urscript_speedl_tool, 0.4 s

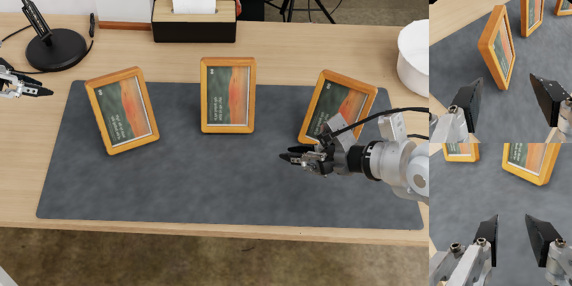R 146 743 545, -70 53 48, 67 24 70, 30. L -319 623 607, 68 64 36, 65 -28 -71, 51. Camera 841, 0 79 61, 100 0 0

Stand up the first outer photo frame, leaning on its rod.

speedl(in_tool([-0.012, 0.010, -0.029, 0.00, 0.00, 0.00]), a=5) # right
rq_move(180) # right
speedl(in_tool([-0.005, 0.013, -0.021, 0.00, 0.00, 0.00]), a=5) # left
rq_move(127) # left
